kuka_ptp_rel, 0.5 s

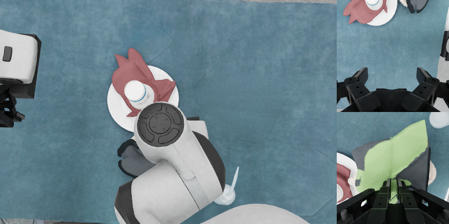R joints 17 -13 30 -165 14 153 71, 256 -12 106, 0 0 -100, -99 -12 0, 10. L joints 1 -41 -1 -153 1 114 46, 337 254 312, 2 3 -100, -100 2 -2, 85. Camera 152 -24 889, 25 0 -97, 2 -100 0

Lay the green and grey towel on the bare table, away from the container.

R: PTP_REL {A1 2.41, A2 -16.62, A3 -4.43, A4 4.70, A5 1.60, A6 -21.06, A7 -2.20}
R: GRIP(0.1)
